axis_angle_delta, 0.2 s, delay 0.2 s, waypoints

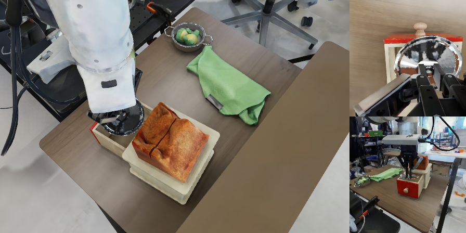R 522 -197 122, -6 -1 -100, -19 98 0, 17. Camera 785 -318 629, -30 33 -89, 73 68 0

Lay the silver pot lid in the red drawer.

position: 2.6 0.0 -1.1; rotation: 0.24 -0.97 -0.01 0.5; gripper: 0.0
